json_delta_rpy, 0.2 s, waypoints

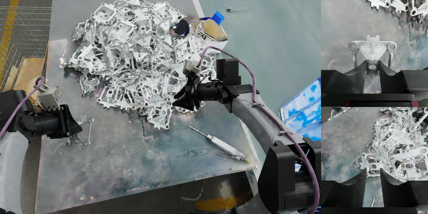R 427 -140 156, 40 86 -33, 86 -47 -19, 29. L 424 220 124, 42 -45 -79, -30 -89 34, 27. Camera 124 -4 763, 43 -11 -90, -25 -97 0

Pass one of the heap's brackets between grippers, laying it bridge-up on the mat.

{"right": {"position": {"x": 9.1, "y": -16.0, "z": -9.9}, "rotation": {"roll": -9.5, "pitch": -11.1, "yaw": 2.4}, "grip": 0.34}, "left": {"position": {"x": 6.7, "y": 45.9, "z": -28.4}, "rotation": {"roll": 13.3, "pitch": 1.4, "yaw": 0.2}, "grip": 0.00}}
